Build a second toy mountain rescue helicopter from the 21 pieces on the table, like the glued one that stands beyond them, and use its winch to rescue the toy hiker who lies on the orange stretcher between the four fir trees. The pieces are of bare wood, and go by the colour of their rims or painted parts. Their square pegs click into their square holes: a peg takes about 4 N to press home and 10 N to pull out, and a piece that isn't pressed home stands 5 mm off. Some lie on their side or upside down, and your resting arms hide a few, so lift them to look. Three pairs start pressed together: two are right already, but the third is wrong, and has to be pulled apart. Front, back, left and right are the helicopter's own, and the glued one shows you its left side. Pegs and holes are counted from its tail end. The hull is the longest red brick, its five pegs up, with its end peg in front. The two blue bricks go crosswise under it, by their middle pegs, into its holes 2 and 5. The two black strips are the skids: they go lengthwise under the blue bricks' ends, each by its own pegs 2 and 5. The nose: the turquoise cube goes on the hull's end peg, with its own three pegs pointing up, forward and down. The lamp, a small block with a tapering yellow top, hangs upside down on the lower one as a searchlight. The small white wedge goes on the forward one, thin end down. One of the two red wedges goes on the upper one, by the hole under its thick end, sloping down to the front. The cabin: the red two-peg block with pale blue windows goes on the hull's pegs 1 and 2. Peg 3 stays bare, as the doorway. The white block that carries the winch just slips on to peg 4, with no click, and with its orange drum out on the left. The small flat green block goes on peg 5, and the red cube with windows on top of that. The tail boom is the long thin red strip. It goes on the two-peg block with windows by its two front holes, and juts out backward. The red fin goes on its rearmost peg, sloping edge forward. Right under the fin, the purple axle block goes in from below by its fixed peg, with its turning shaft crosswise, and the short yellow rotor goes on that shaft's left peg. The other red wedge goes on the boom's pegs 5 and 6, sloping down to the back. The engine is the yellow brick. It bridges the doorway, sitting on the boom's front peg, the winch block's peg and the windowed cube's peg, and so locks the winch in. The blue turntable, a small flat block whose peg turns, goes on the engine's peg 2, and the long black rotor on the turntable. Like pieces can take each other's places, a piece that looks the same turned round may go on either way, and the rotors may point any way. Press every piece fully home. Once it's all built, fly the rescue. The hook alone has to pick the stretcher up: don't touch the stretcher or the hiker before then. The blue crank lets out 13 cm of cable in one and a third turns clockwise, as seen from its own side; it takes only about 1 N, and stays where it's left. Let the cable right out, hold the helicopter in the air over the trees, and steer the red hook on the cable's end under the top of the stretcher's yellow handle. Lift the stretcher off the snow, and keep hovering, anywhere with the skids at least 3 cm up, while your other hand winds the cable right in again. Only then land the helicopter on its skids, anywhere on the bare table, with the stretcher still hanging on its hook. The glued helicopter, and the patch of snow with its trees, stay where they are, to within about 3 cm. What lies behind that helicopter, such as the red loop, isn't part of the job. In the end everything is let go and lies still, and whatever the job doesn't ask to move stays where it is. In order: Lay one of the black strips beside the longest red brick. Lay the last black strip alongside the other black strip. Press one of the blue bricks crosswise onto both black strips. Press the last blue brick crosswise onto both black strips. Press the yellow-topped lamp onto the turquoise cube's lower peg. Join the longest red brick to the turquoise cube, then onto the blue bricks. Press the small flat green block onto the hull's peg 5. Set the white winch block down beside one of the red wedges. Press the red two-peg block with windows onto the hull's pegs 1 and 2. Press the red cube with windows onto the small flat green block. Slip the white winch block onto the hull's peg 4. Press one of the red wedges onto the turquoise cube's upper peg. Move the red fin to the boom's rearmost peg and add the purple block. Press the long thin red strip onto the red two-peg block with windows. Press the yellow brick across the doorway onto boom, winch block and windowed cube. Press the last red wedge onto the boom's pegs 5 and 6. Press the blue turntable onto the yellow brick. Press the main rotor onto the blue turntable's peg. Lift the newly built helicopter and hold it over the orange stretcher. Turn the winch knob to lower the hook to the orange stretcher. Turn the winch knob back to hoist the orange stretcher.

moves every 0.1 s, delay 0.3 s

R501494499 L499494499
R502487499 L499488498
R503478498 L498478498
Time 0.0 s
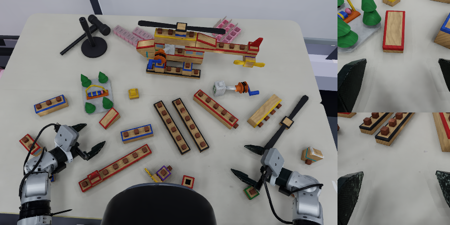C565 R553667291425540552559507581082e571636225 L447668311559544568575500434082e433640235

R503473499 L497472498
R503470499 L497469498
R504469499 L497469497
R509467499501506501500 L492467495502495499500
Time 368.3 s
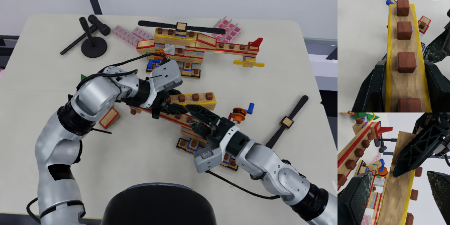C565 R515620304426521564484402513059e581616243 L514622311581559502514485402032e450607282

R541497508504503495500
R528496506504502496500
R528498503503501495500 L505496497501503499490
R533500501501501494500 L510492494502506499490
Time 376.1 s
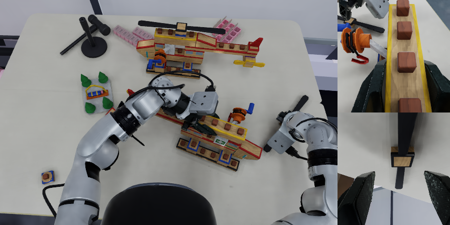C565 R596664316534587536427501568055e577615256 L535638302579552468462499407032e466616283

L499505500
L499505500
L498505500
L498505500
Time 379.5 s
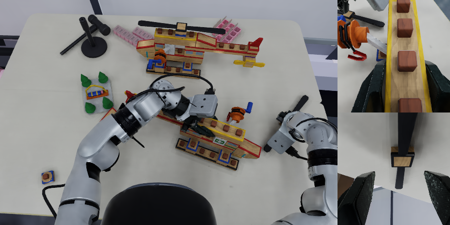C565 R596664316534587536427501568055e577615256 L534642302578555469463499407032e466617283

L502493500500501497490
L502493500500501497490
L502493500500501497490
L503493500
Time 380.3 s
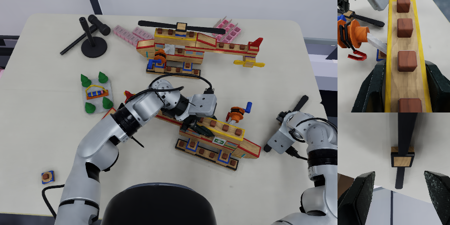C565 R596664316534587536427501568055e577615256 L534641303578554469464498407032e466617283

L502496499
L502496500
L502497500
hold
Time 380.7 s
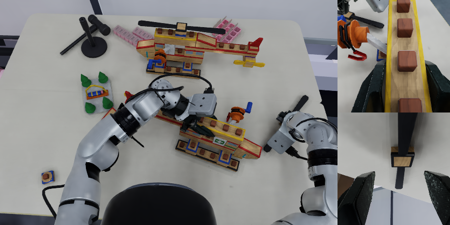C565 R596664316534587536427501568055e577615256 L534641302578553468463498407032e466617283

hold
hold
hold
L499503500
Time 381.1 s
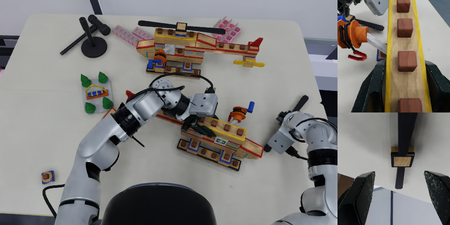C565 R596664316534587536427501568055e577615256 L535640302578553468462499407032e466617283

L500506500
L500505500500500500519
L499505500500500501519
L498506500500499502517
L497510500498499503500
L496510500498499503500
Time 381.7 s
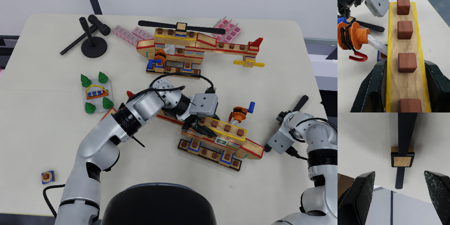C565 R596664316534587536427501568055e577615256 L535639302579552468462501408040e467617283

L496511500498498503500
L496509499499499503500
L496501500
L496492502
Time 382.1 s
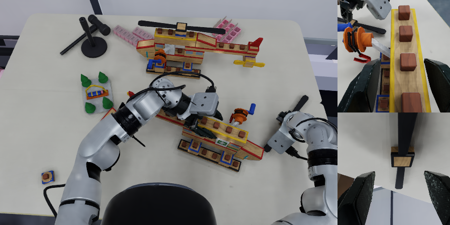C565 R596664316534587536427501568055e577615256 L535639302580551468462501408049e467617283

L493482503
L492475502
L481470503499497500506
L470469503499495500506
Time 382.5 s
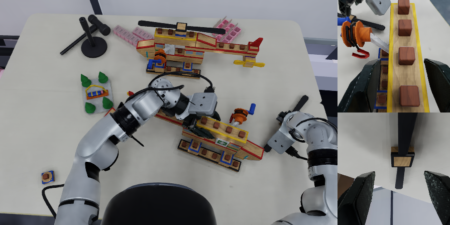C565 R596664316534587536427501568055e577615256 L534639303578554468463500407049e465616283

L463472503499494500500
L465475501499495500500
L467479501499495500500
L465481502499495500500
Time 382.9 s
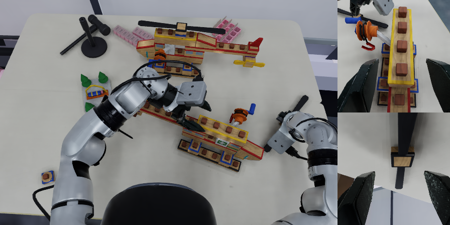C565 R596664316534587536427501568055e577615256 L525630305579555473468499405054e459611284

L464481503499494500500
L464482503499494500500
L464485504499493500500
L463488504499491500500
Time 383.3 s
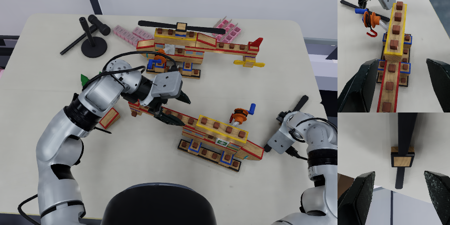C565 R596664316534587536427501568055e577615256 L512623307580556478474499403055e449608281

L462490505499490500500e477488484
L462496506498487501500e477490481
L462504507498484502500
L474506505499488501500
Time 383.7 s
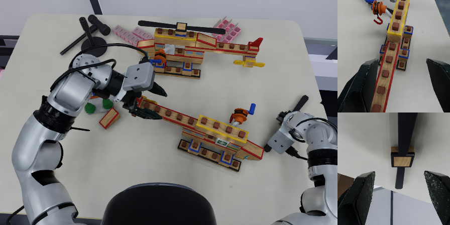C565 R596664316534587536427501568055e577615256 L499619309581557486484498401055e441605277

L473509506499486502500
L471509509499483502500
L475507507499486502500
L476508507499486502500
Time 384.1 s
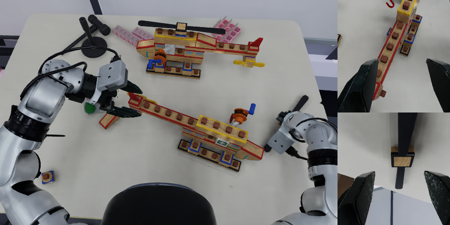C565 R596664316534587536427501568055e577615256 L487620311580560498500496400055e433602271

L471510508500483502500
L475508507500486502500
L475507507500486502500
L470509509500483502500
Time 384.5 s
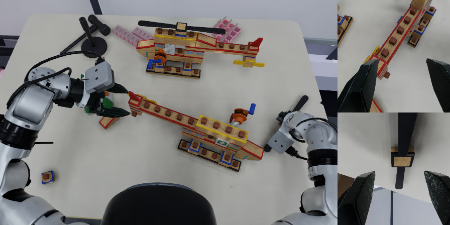C565 R596664316534587536427501568055e577615256 L478624314577563511518496402055e430603266

L474508507500486501500
L475510508500486502500
L473514509500484502500
L476513507500486502500
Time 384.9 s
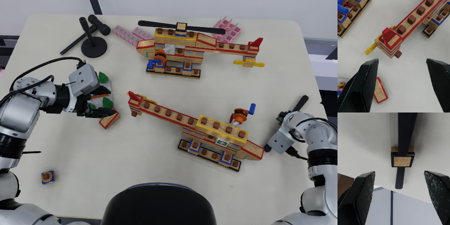C565 R596664316534587536427501568055e577615256 L468628316571566524536496407055e426602261

L483519507500487502500
L487527509501488502500
L487534508500488502500
L491534508501489501500
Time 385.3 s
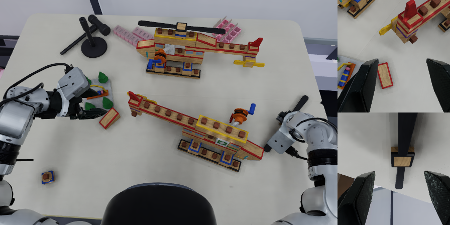C565 R596664316534587536427501568055e577615256 L461633319564568534550497413055e425603258

L494533508501490501500
L495532507501491501500
L495525505501493501500
L494521504500494501500
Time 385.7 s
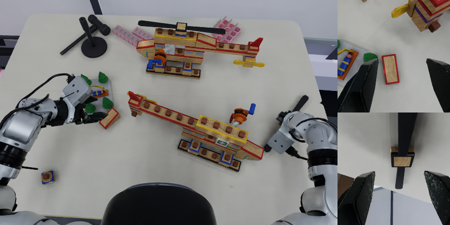C565 R596664316534587536427501568055e577615256 L458645321558570542560498420055e424607257

L494517504500495502500
L494516503500495502500
L493514502500496502500
L493512502500496502500
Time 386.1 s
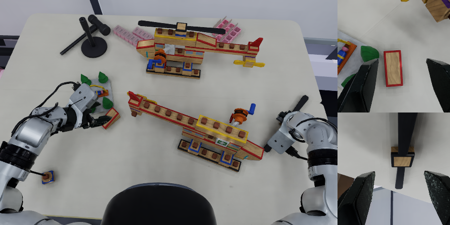C565 R596664316534587536427501568055e577615256 L458653322555570546566498425055e425612258

L494510502500497502500
L494510501500497502500
L493511501500497502500
L493509501500497501500
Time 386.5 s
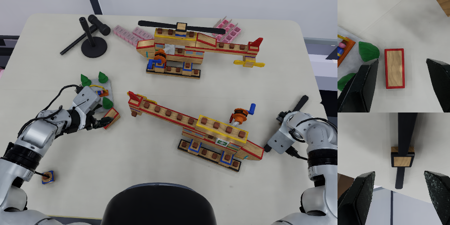C565 R596664316534587536427501568055e577615256 L458657323553570547568498427055e425614258

L494506501
L494504500
L495503500
L495503500
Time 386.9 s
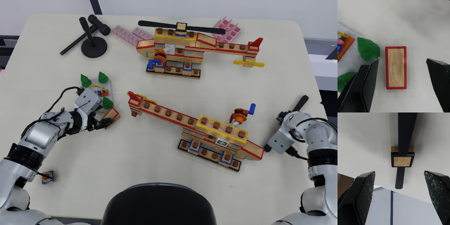C565 R596664316534587536427501568055e577615256 L457660324552571548569498428055e426615258

L495502500
L495502500
L496501500
L496500500
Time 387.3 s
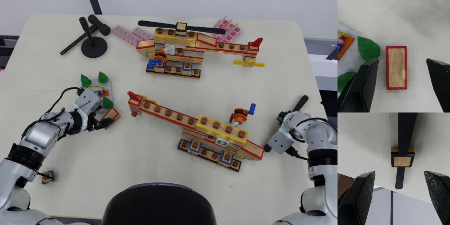C565 R596664316534587536427501568055e577615256 L457660324552570549570498428055e426615258

L497500500
hold
hold
hold
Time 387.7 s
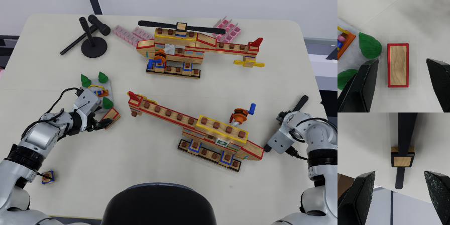C565 R596664316534587536427501568055e577615256 L456661323551571549570499429055e426616258

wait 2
L501510502
L501517504
L501518503
L501517501
L502515500
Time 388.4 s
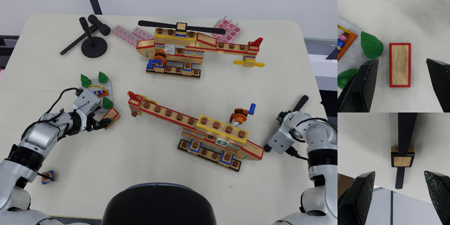C565 R596664316534587536427501568055e577615256 L456662324550571550571499429055e426616258

L502511499
L501511499
L502510499
L503512499
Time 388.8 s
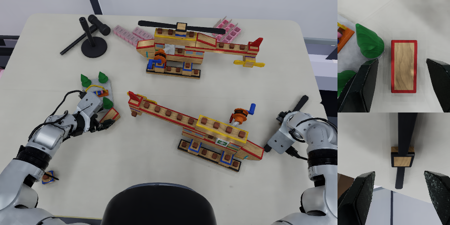C565 R596664316534587536427501568055e577615256 L456667325550571550571500430055e428619260

L503509499
L503509499
L502509499
L503508499
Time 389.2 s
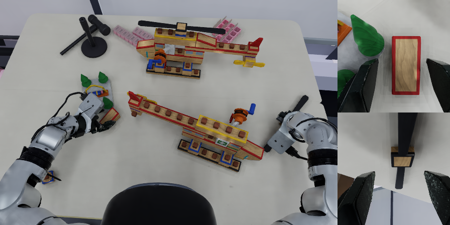C565 R596664316534587536427501568055e577615256 L456670326550571550571500430055e428621260

L503507498
L503506498
L503505498
L503504498
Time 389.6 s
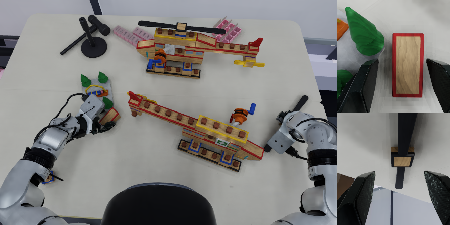C565 R596664316534587536427501568055e577615256 L456672326550571550571500430055e429622260

L503503498499500500460
L503503498499500500460
L504502498499501500460
L503502498499501500470
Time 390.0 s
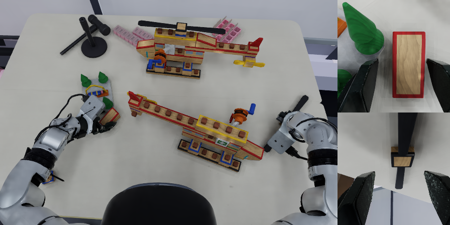C565 R596664316534587536427501568055e577615256 L456673326550571550571500430049e429622260

L502502498499501500470
L502502498499500500470
L501502498
L501502498
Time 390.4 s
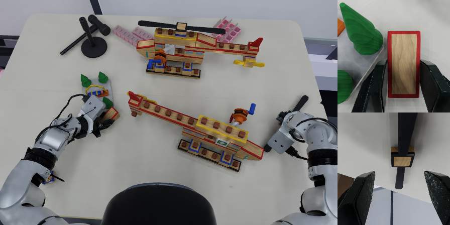C565 R596664316534587536427501568055e577615256 L456673326550571550571500430031e429623260

L500502498
L500502499
hold
L500502499
L500502499
L500502499
L501495498
L501488498
L505476491500503499490
L508464488502505499490
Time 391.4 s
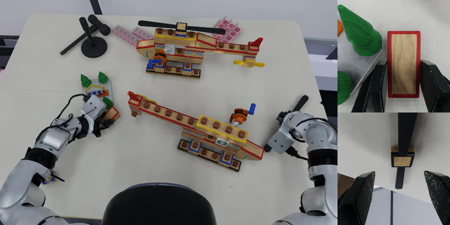C565 R596664316534587536427501568055e577615256 L457673326549571550571501430032e429622260

L518453479503510498490
L525451470502513498490
L531452466502516498490
L535453467502519497490
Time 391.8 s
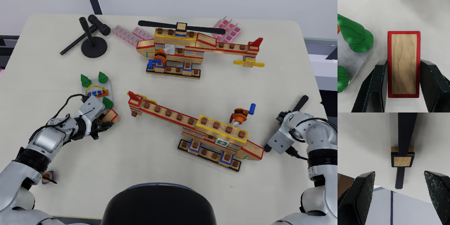C565 R596664316534587536427501568055e577615256 L458666321551573546568499426032e426617258

L536459477502521497490
L534463486503522497490
L531470493503522498490
L527474495502522499490
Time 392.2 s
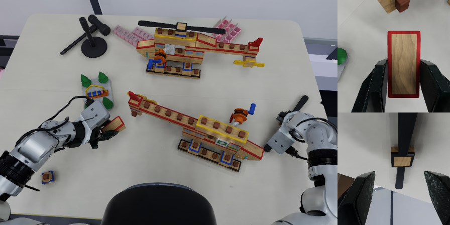C565 R596664316534587536427501568055e577615256 L467652308559573534552498415032e423608253

L526477496502522500490
L523478497501520500490
L523479497502520500490
L524478498502520500490
